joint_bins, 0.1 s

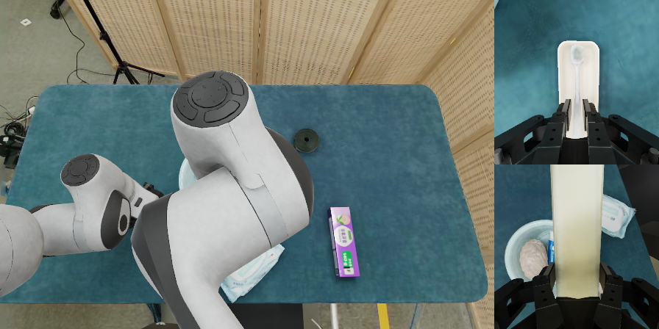R joints 26 -12 9 -130 2 117 101, 389 29 309, 0 0 -100, -93 38 0, 50. L joints 19 9 -13 -155 -2 162 74, 400 281 38, -2 -5 -100, -94 35 0, 15. Camera 240 -12 856, 36 2 -93, 6 -100 0

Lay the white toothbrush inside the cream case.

128 128 128 128 128 128 128 32 133 124 127 131 116 117 142 46
